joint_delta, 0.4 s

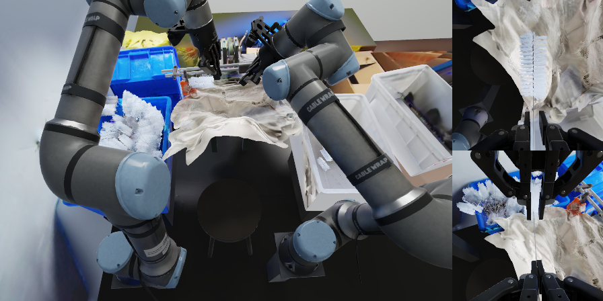R joints -63 -74 -96 -73 113 -38, 432 -110 468, 20 54 -82, 94 -33 0, 4. L joints -105 -101 -56 -115 75 -85, 462 -28 475, -9 -25 -96, 94 -34 0, 15. Camera -174 -28 994, 55 -2 -83, -5 -100 -1

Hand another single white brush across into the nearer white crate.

R456474490530520481497 L501500502498500501501
